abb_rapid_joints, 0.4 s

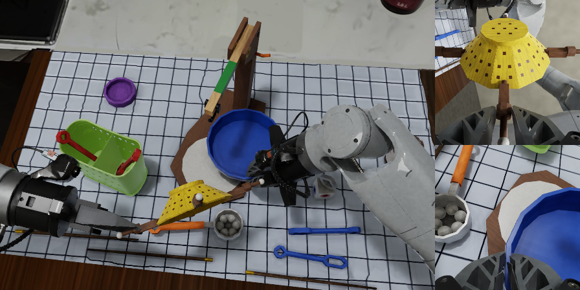R joints -62 -47 51 -105 -5 21 74, 361 -62 72, -2 58 -82, 97 21 12, 5. L joints 154 -8 -126 -120 -104 54 -50, 207 120 241, -13 -98 -15, -15 -13 98, 13. Camera 88 -12 806, 42 3 -91, 8 -100 0
T_ROB_R: MoveAbsJ [-62.3,-47.3,50.9,-105.2,-4.6,21.2,74.4], vmax, fine, tool0;
T_ROB_R: g_MoveTo 5.2;
T_ROB_L: MoveAbsJ [154.0,-7.8,-126.4,-119.6,-104.3,54.5,-50.1], vmax, fine, tool0;
T_ROB_L: g_MoveTo 12.9;

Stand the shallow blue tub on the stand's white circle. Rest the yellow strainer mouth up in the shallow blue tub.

T_ROB_R: MoveAbsJ [-57.2,-49.2,44.2,-104.1,-3.5,19.3,74.6], vmax, fine, tool0;
T_ROB_R: g_MoveTo 0.0;
T_ROB_L: MoveAbsJ [157.3,-1.7,-120.8,-118.4,-107.0,50.4,-52.8], vmax, fine, tool0;
T_ROB_L: g_MoveTo 0.0;
